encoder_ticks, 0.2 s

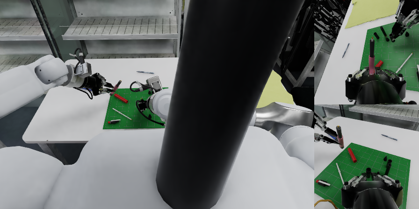R joints -7 65 -47 107 93 -30 62, 532 97 49, 67 34 -66, 44 -90 -1, 13. L joints -16 -22 58 -96 -27 11 37, 583 225 93, 49 -49 -72, -86 -15 -49, 14. Camera -102 29 688, 70 1 -71, -2 -100 -3
1967,2788,1514,3267,3110,1707,2752,13,1869,1797,2703,958,1736,2174,2471,14

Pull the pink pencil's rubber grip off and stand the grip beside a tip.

1976,2793,1475,3244,3109,1738,2739,0,1869,1797,2703,958,1736,2174,2471,0
